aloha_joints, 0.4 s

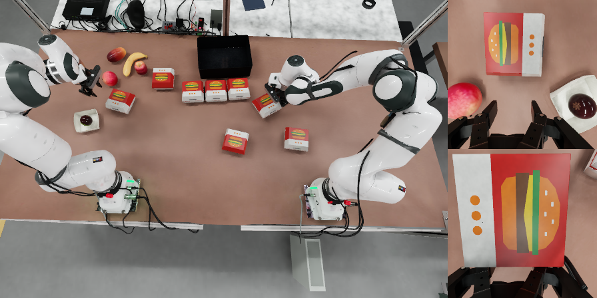R joints -21 38 42 -121 -44 143 -69, 517 -310 16, 0 0 -100, 85 53 0, 60. L joints 19 10 0 -133 2 145 121, 492 702 110, 1 2 -100, -97 23 0, 59. Camera -143 -2 1133, 30 0 -95, 3 -100 1
[0.332, 0.179, -0.003, -2.326, 0.035, 2.532, 2.114, 0.65, -0.372, 0.655, 0.730, -2.116, -0.767, 2.494, -1.207, 0.67]

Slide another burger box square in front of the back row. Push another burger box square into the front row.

[0.334, 0.328, -0.015, -2.281, 0.022, 2.630, 2.134, 0.65, -0.365, 0.540, 0.724, -2.254, -0.698, 2.565, -0.888, 0.67]
